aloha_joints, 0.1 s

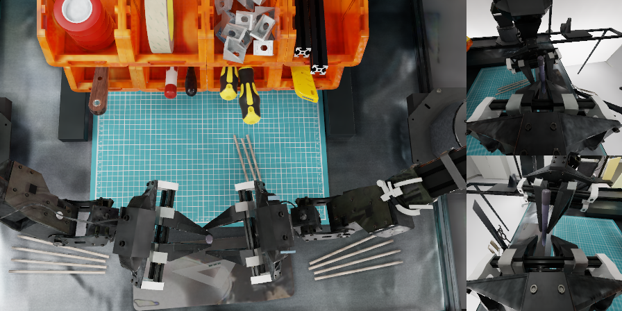R joints 26 18 37 30 -35 -17, -171 9 107, -13 92 -38, 99 14 -1, 32. L joints -29 9 41 -39 -32 27, -172 20 138, -14 -92 -38, -99 15 0, 8. Camera -167 8 791, 19 -5 -98, -3 -100 5
[-0.507, 0.157, 0.720, -0.684, -0.558, 0.467, 0.15, 0.462, 0.320, 0.646, 0.532, -0.618, -0.301, 0.56]

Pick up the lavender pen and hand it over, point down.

[-0.507, 0.157, 0.720, -0.684, -0.558, 0.467, 0.00, 0.464, 0.318, 0.642, 0.535, -0.618, -0.309, 0.57]
